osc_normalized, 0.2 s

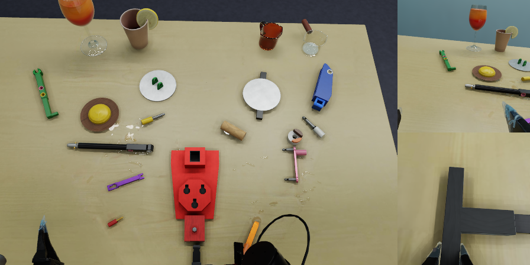R 148 -36 14, 1 71 -71, 100 -2 -1, 14. L 249 314 140, 99 7 -9, 8 -99 7, 88. Camera 158 -11 746, 42 0 -91, -1 -100 0

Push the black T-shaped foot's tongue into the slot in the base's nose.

[0.001, 0.000, 0.002, 0.000, 0.000, 0.000, 1.00, 0.000, 0.000, 0.000, 0.000, 0.000, 0.000, -1.00]
